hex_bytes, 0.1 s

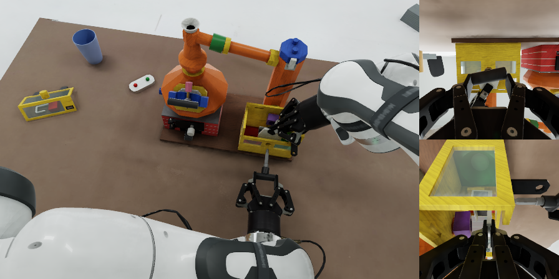R 177 631 355, -55 83 11, -18 1 -98, 6. L 153 678 237, 16 25 95, -99 -1 17, 54. Camera 763, 1 89 46, 100 -1 0

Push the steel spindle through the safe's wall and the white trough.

800800800800800800FF2800800800800800800D81
